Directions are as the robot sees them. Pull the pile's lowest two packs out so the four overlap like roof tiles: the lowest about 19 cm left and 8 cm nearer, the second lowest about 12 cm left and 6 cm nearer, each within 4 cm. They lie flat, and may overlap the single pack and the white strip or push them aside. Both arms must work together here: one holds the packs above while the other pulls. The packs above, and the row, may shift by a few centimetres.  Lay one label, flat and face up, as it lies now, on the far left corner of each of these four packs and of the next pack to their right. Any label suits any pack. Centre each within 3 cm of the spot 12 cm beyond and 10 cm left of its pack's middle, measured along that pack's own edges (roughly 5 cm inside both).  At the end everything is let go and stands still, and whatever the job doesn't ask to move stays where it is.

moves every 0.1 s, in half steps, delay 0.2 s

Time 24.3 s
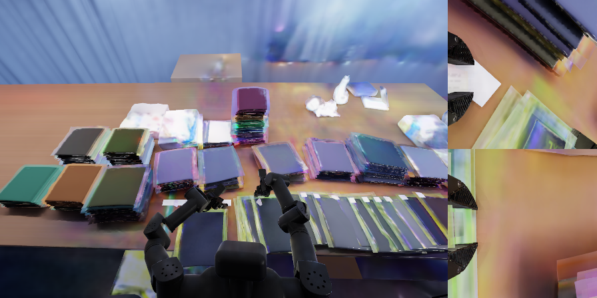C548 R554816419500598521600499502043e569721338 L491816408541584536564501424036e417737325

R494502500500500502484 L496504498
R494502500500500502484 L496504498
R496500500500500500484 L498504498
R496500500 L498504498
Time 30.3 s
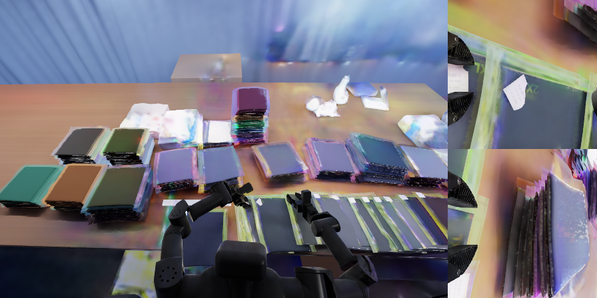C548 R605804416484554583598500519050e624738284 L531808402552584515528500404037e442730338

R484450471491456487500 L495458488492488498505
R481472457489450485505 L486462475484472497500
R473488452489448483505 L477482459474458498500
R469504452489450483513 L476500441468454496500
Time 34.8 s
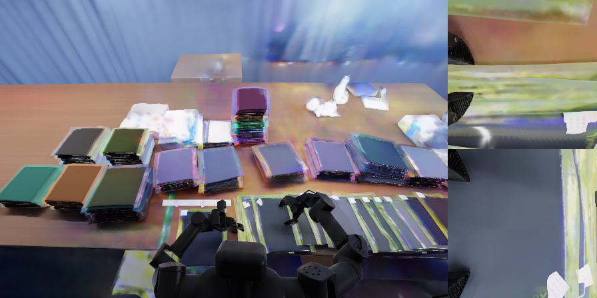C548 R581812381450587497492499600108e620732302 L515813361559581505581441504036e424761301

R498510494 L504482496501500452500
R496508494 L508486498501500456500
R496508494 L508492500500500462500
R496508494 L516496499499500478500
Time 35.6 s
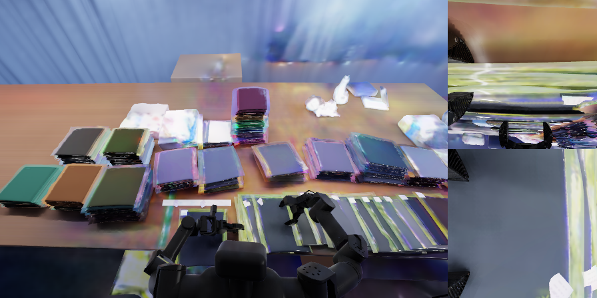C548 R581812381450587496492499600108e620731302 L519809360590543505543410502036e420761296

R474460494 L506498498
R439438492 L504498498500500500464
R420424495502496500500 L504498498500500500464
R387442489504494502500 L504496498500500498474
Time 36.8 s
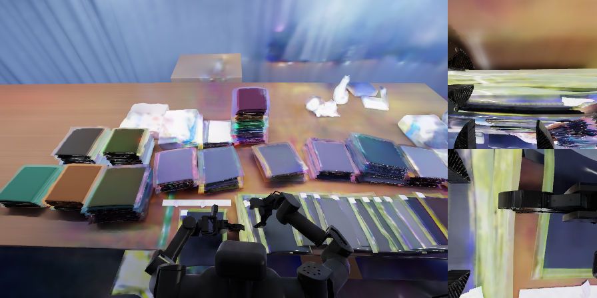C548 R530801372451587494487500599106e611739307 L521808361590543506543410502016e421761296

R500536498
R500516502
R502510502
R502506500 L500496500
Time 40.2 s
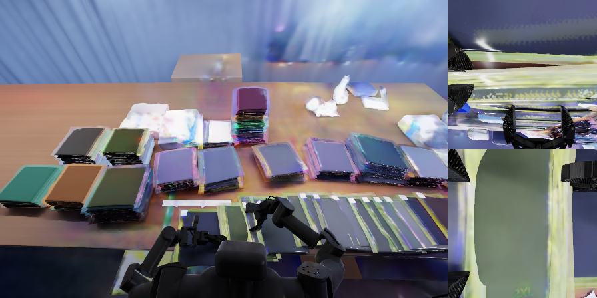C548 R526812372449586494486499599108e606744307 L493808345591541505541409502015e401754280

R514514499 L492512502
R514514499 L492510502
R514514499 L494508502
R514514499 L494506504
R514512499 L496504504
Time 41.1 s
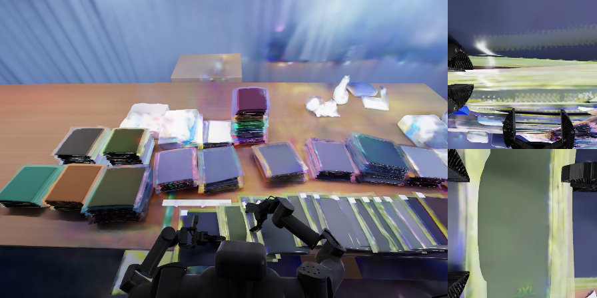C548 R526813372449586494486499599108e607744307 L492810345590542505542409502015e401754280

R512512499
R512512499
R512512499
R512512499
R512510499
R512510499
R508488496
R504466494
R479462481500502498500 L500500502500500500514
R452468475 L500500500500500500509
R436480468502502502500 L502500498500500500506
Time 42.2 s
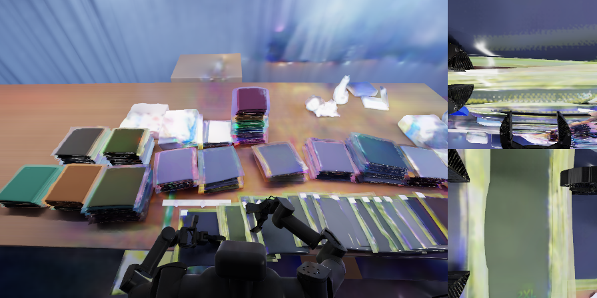C548 R526810370451587493488501599107e607743307 L492810345590543506543410502016e401754280

R434490462 L506496496
R433492460500502500500 L498496494498498498500
R435492460 L490498493498494498500
R442504464 L484498493500490498500
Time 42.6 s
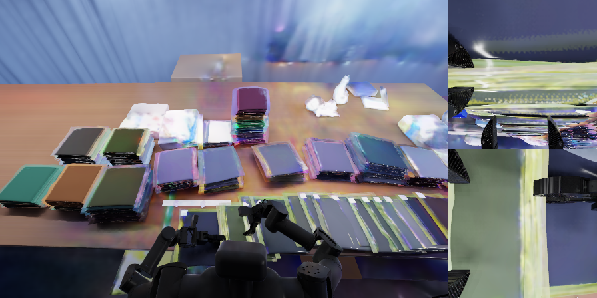C548 R515807363451587495490500599106e603746307 L491810346590543506543410502023e401753280

R450518471 L484498493500490498500
R473528484 L492498493
R492530495e489518487 L500498494
R502530502e493514484 L502498496500500498477
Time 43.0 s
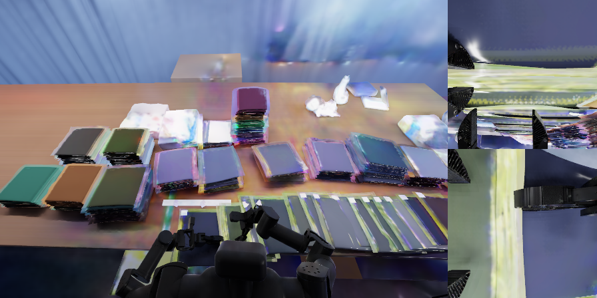C548 R504809357451587495490500599106e598750308 L488810345589543512543410505023e399752275

R500524498 L502498496500500498477
R500512504 L506494500500500498485
R504510504 L510488499500502496495
R504508504 L508488500500502496495
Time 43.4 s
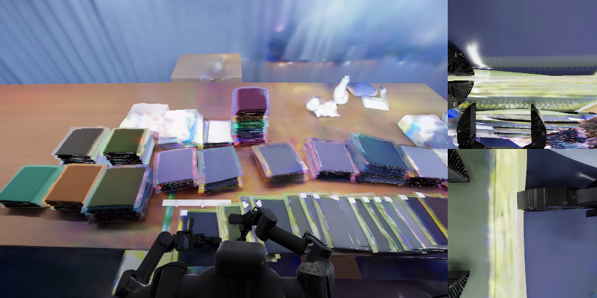C548 R503813356450587495489500599107e596752306 L486812345589545512544410506006e399752274

R504508504 L508488500502500496495
R506508504 L508490500
R506506502 L508490500
R506506502 L506490502
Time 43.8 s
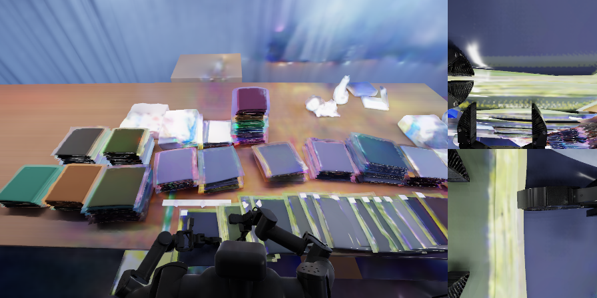C548 R503814356450587495489500599108e596752306 L486812344589545512544410506005e399752274

R506508502 L506490502
R506508502 L506492502
R506508502 L506492502
R504508502 L506492502
R504508502 L506492502
R506508502 L506492502
R506508502 L506492500
R504508502 L506492500
R504510502 L486494495
R506512502 L465494488
R508516503 L449500485
R516520507500506496500 L439506486
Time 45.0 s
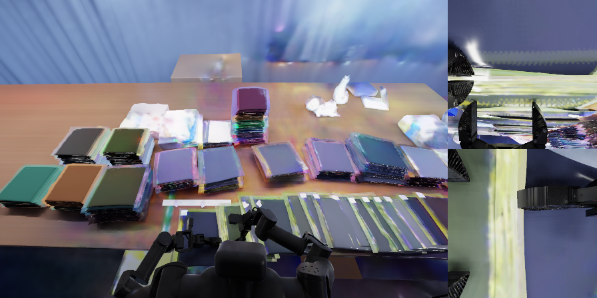C548 R501813356449586495488499599108e596752306 L485811344590543512542410505005e398751274

R518524505498506496500 L435508490
R520524503498506496500 L433510492
R518524503500504496500 L433510492
R518524503500504494500 L433512492
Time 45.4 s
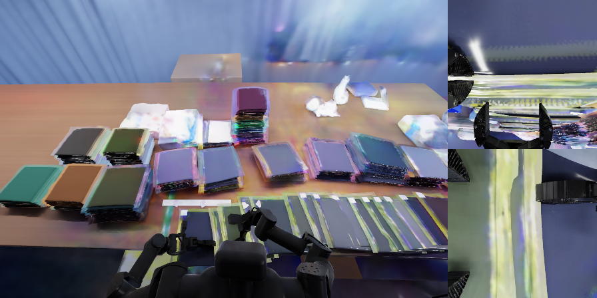C548 R501813356449586495489499599108e595753306 L476810340591541511541409505004e393746271

R520522505498504494500 L454512499
R520520505498504494500 L472512504500498506497
R520518503498504496500 L482510507
R518518503500504496500 L482510507
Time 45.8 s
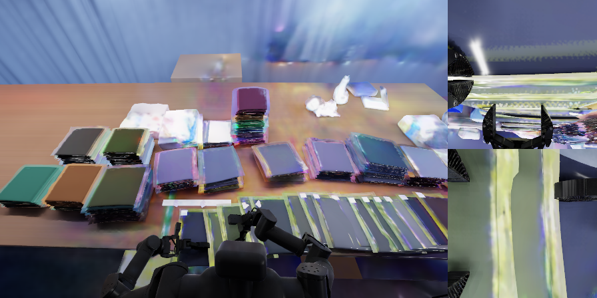C548 R501814356449586495489499599108e595753305 L469810337591540511540409505004e390742270

R518518503500504496500 L482510507
R518516503498504494500 L484510507
R518516503498504494500 L484510507
R518516503 L484510507
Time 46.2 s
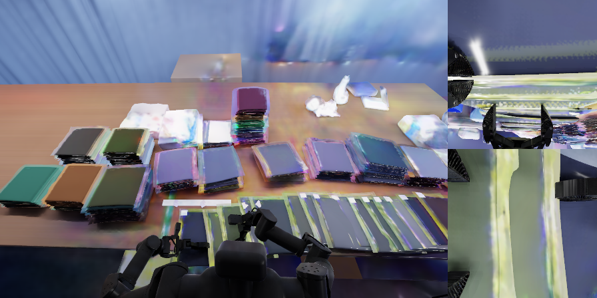C548 R501814356448586495489499599108e595753305 L469811337591540512540409505004e390742270

R518516503 L486508507
R518516503 L486508507
R518516503 L486508507
R518516503 L486508507
R518516503 L486508507
R518516503 L488508507
R518516503 L488508507
R518516503 L488508505
R518516503 L490506505
R518516503 L490506505
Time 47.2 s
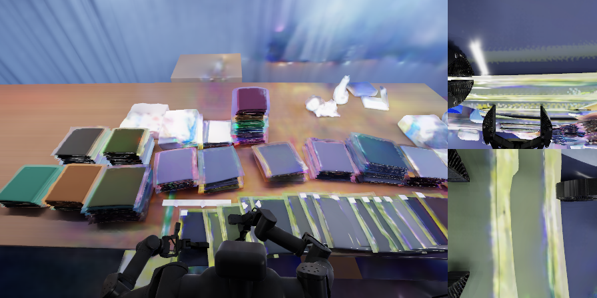C548 R501814356449586495490499599108e595753305 L468811338590541512541409505003e390742270

R518516503 L492506504
R518516503 L492506504
R518516503 L492506504
R516514503 L492506504
R516514503 L492506504
R518514503 L492506504
R516516501 L492506504
R516514501 L494504502
R516514501 L494504502
R516514501 L496504502
R516514501 L496504502
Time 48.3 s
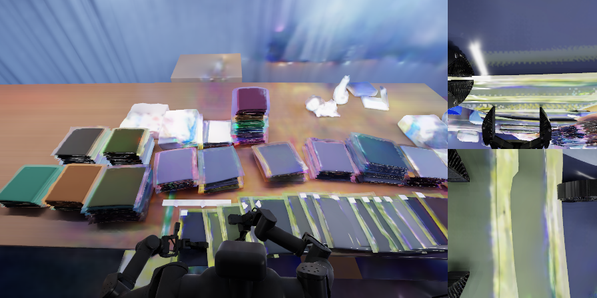C548 R501815356449586495490499599108e595753305 L467811338590542512542409505003e390742270

R516514501 L496502502
R516514501
R516514501
R516514501
R516514501
R516492501500506498500 L500504500500500500514
R516470501500508498500 L500508500498500500507
R536442506500514502500 L484496497
R553418511502516504500 L467490492
R591430512502520504500 L469480518511512513500
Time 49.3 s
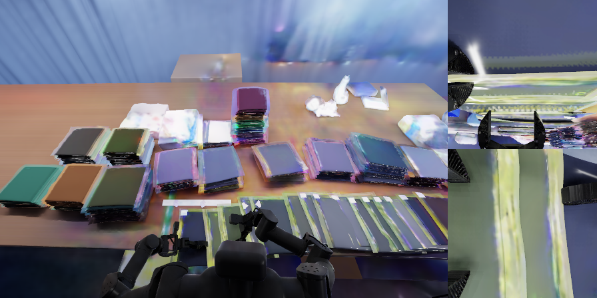C548 R504812356450586497494500600106e598752304 L465812340589543513543410505010e389741271

R607446509502518506500 L481474543522522525500
R623458510500520504500 L488462573530528530500
R621454513502520504500 L489466583532530536500
R623454512502520504500 L492470591534532536509
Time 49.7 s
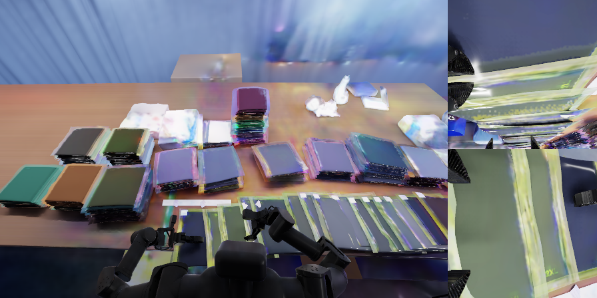C548 R522799357447585504507500600106e610747296 L458808347584553510554416491010e387737276

R621454513502518504500 L491478589532532536509
R619456515502518502500 L496486590532532534519
R615458513502518502500 L498492590532532534515
R595466508502516502500e525474448 L495498588530532536523
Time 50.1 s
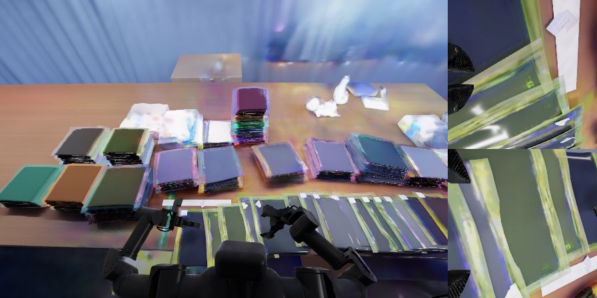C548 R545791358445583511520500598106e623740283 L452804367568573510570441460018e388735292

R577476507502512500500e514486459 L496500590530532536517
R538488504 L495502588530532536523
R514494503 L495504586530532536516
R502496500 L498506570524526531518
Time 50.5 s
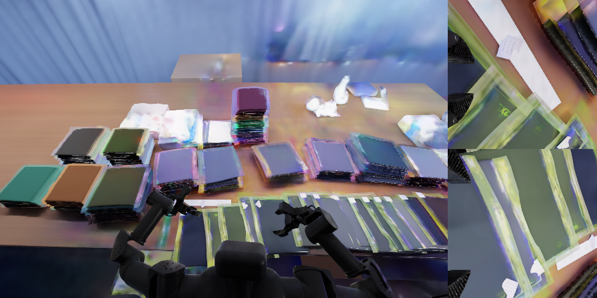C548 R562785360445582517529500596106e628734273 L448802388548586518571474434043e393731305

R502494502 L499508554518520525512
R500494502 L503510522507512514507
R500494502 L508508496498506502500
R500496502 L507510488
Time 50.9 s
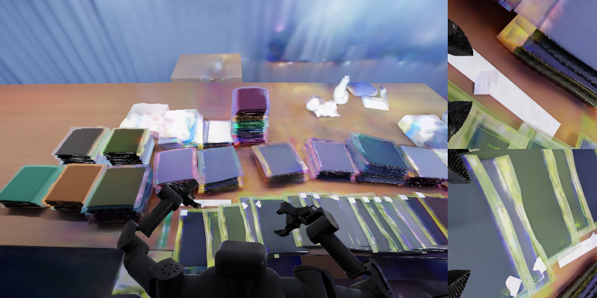C548 R563785360446582517529500596106e628734273 L445802404533590528562501421062e396728313

L505510490
L505510490
L507510490
L505506492
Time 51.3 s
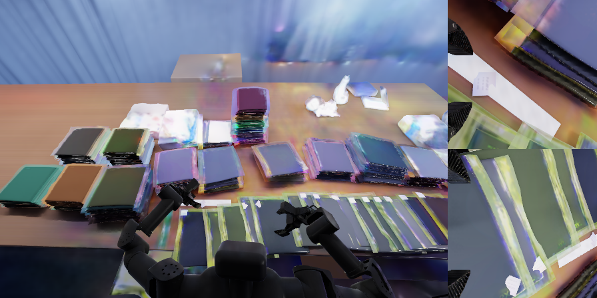C548 R563784360446582517529500596106e628734273 L446802404533590527561502421063e397728314

L504504496
L502502496
hold
hold
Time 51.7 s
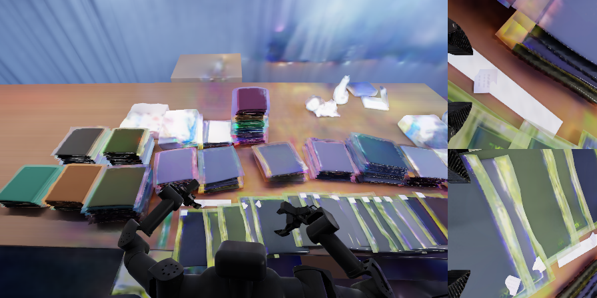C548 R563784360446582517529500596106e628734273 L446803403534591526560501420063e397729314

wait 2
L514516507500496500500
L529532516
L539544522500494500500
L536548526500490502500
L523544515
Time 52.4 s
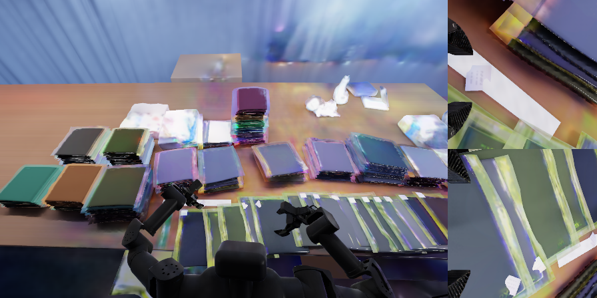C548 R563784360446582517529499596106e628734273 L450806404534590526561500421063e400730316

L508536507
L494528504
L498524502
L496514504502500500460
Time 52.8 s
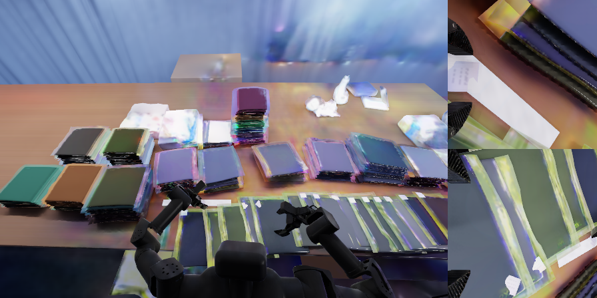C548 R563784360446582517529499596106e628734273 L455815407532591527565500424063e406735319

L498506502502500500460
L498504498500500502465
L500508494498500502479
L498508496498500500479
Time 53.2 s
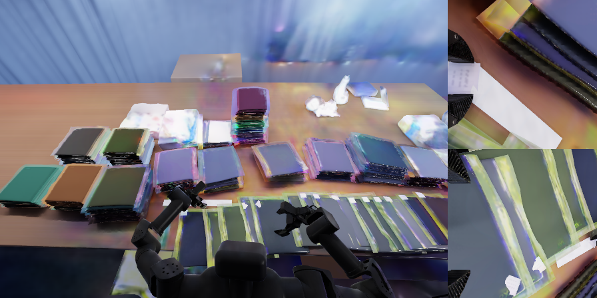C548 R563784360446582517529499596106e628734273 L454816408532590529564501424042e407736318

L498508496498500500479
L498506496
L498506494
L498506494
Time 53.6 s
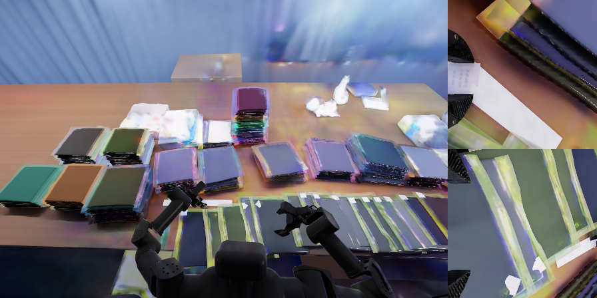C548 R563784360446582517529499596106e628734273 L455816408533590528564501423042e407736318

L498506494
L498506494
L498506496
L498506496
L498506496
L498506496
L502482502
L507460510
L544434493502506500490
L578416473504510500490
L608432459504512498490
L620448457506510498490
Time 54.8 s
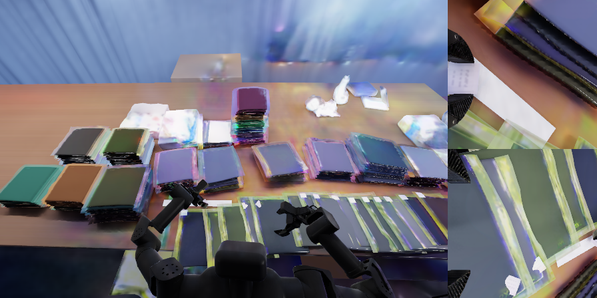C548 R563784360446582517529499596106e628734273 L459810405532591525563500422042e408734320

L629474452504510498490
L629486454502512498490
L596508468502508498490
L565522482504504498490
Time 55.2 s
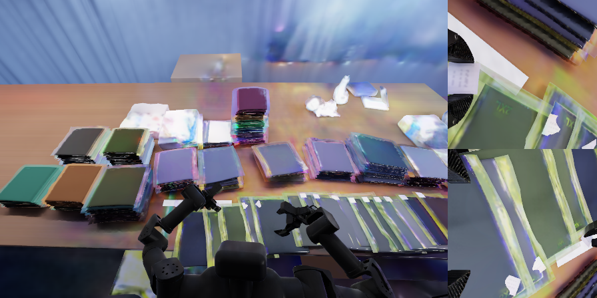C548 R563784360446582517529499596106e628734273 L483803394533591524557500418042e414738322

L524530495
L508526503e496498500
L497512510e492490504
L495498510
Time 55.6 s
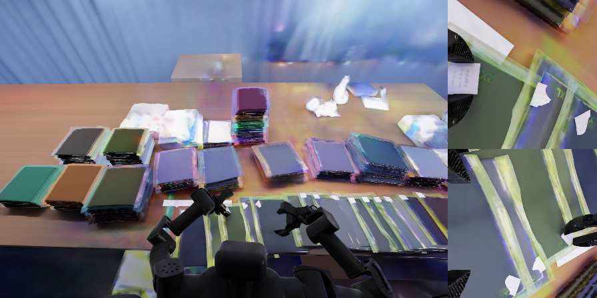C548 R563784360446582517529499596106e628734273 L495808389535591523554500416042e421743323

L499492510
L499494510
L499494510
L499494510
L498494508
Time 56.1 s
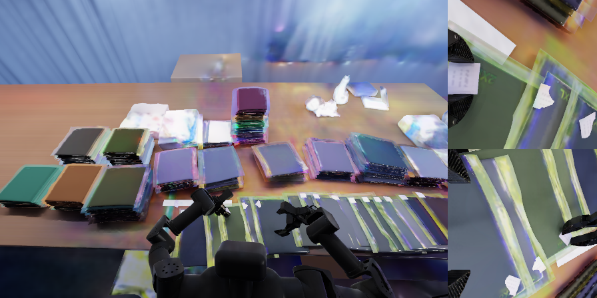C548 R563784360446582517529499596106e628734273 L494810390535591523555500416042e421743323

L498496506
L498498504
hold
hold
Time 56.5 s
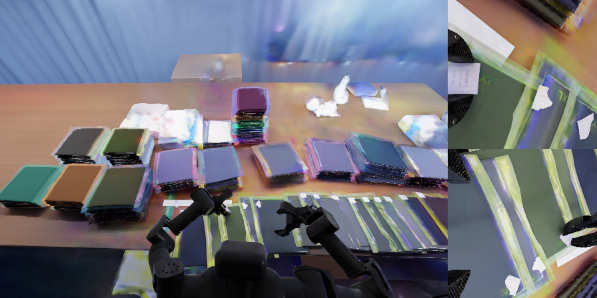C548 R563784360446582517529499596106e628734273 L494809390535591524555501416042e421742323

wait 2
L500498500500500500515
L500500500500500500515
L500500500500500500513
L500500498500500500506
hold
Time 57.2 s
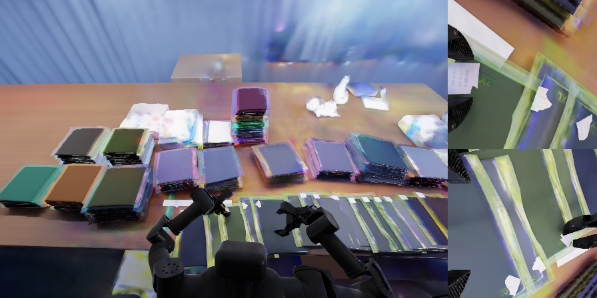C548 R563784360446582517529499596106e628734273 L494809391535591524555501416052e420742323

hold
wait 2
L494478500
L486456501500498500500
L441460514500490498500
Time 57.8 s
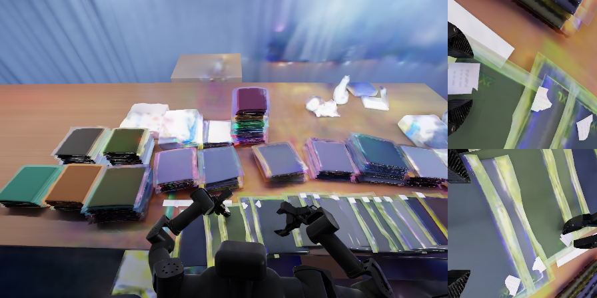C548 R563784360446582517529499596106e628734273 L494808390535591524555501416056e420742323

L397478518500484498500
L365496516500482500500e414464465
L371500514500484500500e415460461
L359502519500482502500
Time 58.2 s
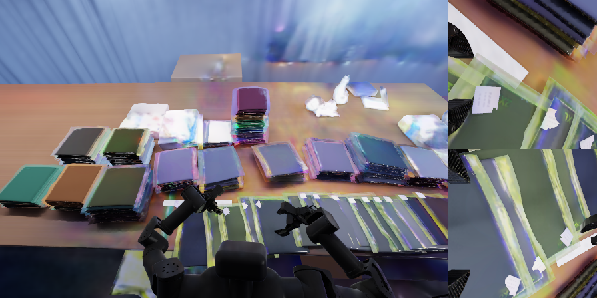C548 R563784360446582517529499596106e628734273 L479803393533591526561500421056e411739320

L367502514500482500500
L363504514500480500505
L365504514498482500505
L363502514498482500505
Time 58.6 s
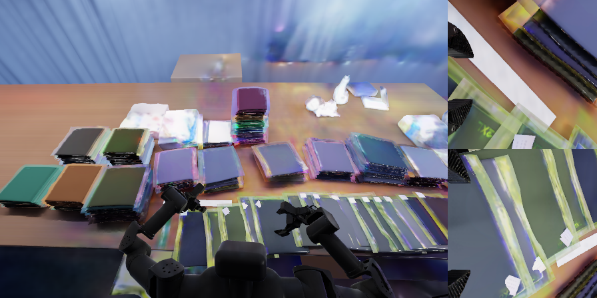C548 R563784360446582517529499596106e628734273 L451802396529590531571501429056e397731311

L363502514500482500500
L365504514500482500500
L365504514498482500500
L388502511498484500500
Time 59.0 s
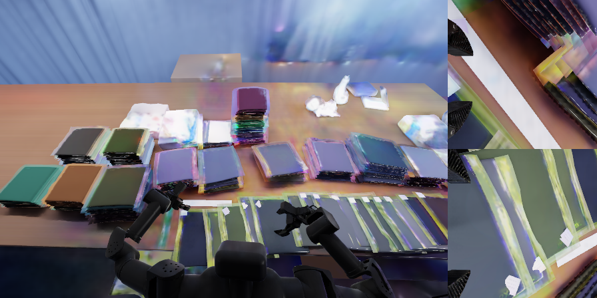C548 R563784360446582517529499596106e628734273 L423803400525590534579501439061e389725305

L412502509500488500500
L458502505
L486502499
L504502500
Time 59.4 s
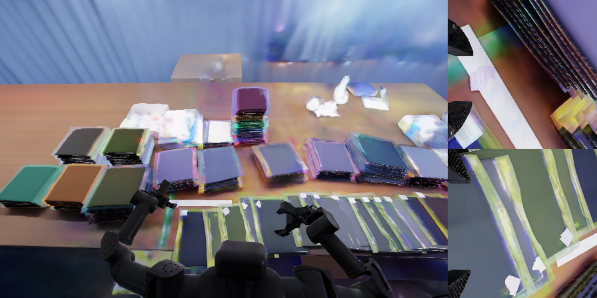C548 R563784360446582517529499596106e628734273 L403803402522590537585501447061e386722303

L506502500
L504500500
L504500500
hold
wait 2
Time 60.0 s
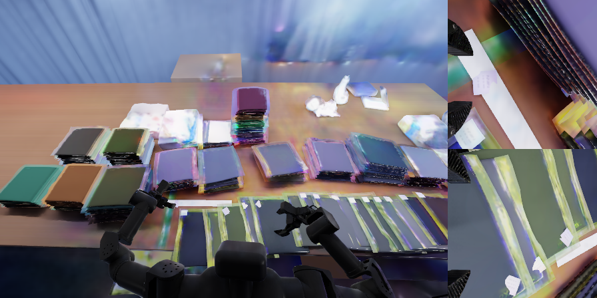C548 R563784360446582517529499596106e628734273 L402803402522591536585501447061e387722303

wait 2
L513516515500494500500
L524530531500490500500
L535540540500486500500
L531544546500482500500
L522540531500490500500
L507534514
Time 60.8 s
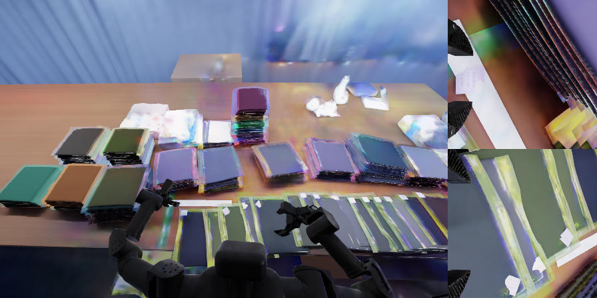C548 R563784360446582517529499596106e628734273 L407810408519591538589501454061e392727308

L494528504
L500524500
L498514498500500500460
L498506498500498500460
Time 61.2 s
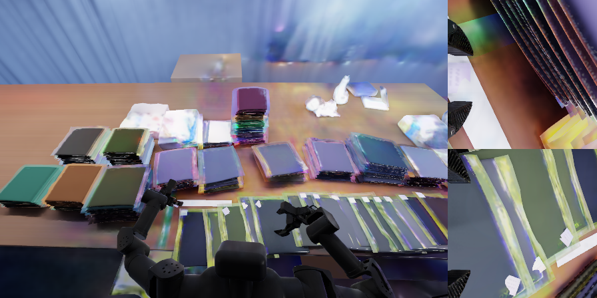C548 R563784360446582517529499596106e628734273 L409816412518591538590501456061e397731312

L494506494498498500467
L494510492498498502479
L494508492498500502479
L496508492498500502479
